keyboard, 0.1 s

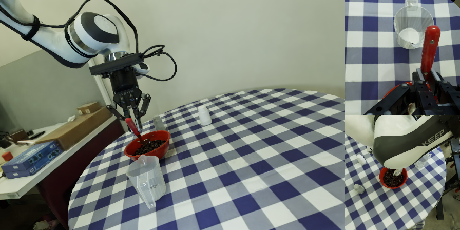R -169 183 550, -1 87 -50, -99 -6 -9, 14. Camera 326, -10 31 95, 95 31 0

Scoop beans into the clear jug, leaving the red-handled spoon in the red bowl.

> f8 s1 x14
